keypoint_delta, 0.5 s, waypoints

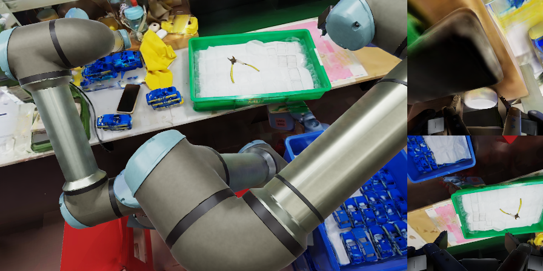R 324 444 536, 6 88 48, -99 1 12, 88. L -714 791 924, -69 68 26, -35 0 -94, 61. Camera 873, -5 87 49, 100 5 0

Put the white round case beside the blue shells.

L498504500516502537488501463
